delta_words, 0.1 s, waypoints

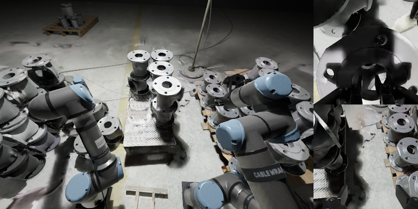R 333 487 406, 0 88 48, 100 2 -3, 87. L -576 922 730, -1 100 0, -63 -1 78, 27. Camera 1112, 2 77 64, 100 -3 0

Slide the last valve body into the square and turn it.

R open 1 L right 12 down 2 near 10 ccw 8 tipright 1 close 1
